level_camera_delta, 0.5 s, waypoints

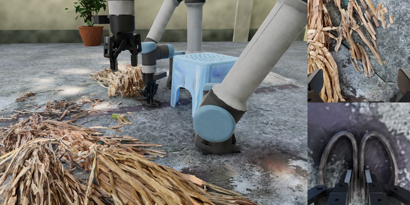R -18 432 1191, 3 100 -2, -57 0 -82, 13. L -93 156 745, 1 100 0, 59 -1 81, 85. Camera 455, 0 35 94, 100 0 0

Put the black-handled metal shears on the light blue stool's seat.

R497485487500500500487
